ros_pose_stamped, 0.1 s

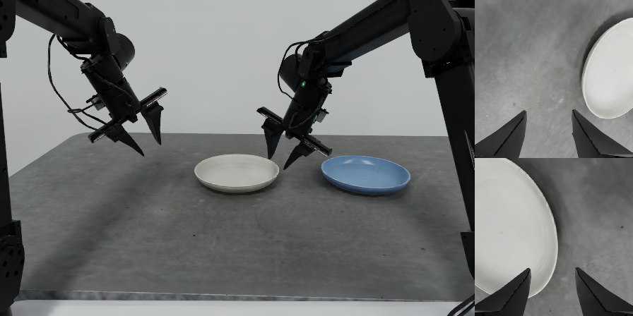R 419 -73 77, 24 31 -92, -51 -76 -39, 37. L 380 191 122, 25 -35 -90, 53 -73 43, 37. Camera -338 9 366, 94 1 -35, 1 -100 0
right_pose: {position: {x: 0.4193, y: -0.0725, z: 0.0767}, orientation: {x: -0.936, y: 0.288, z: -0.069, w: 0.189}}
right_gripper: {position: 0.0370}
left_pose: {position: {x: 0.3797, y: 0.1907, z: 0.1219}, orientation: {x: 0.927, y: 0.304, z: 0.065, w: 0.212}}
left_gripper: {position: 0.0373}

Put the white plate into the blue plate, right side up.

right_pose: {position: {x: 0.4253, y: -0.0666, z: 0.0815}, orientation: {x: -0.933, y: 0.295, z: -0.057, w: 0.199}}
right_gripper: {position: 0.0364}
left_pose: {position: {x: 0.3737, y: 0.1938, z: 0.1219}, orientation: {x: 0.929, y: 0.298, z: 0.060, w: 0.211}}
left_gripper: {position: 0.0383}
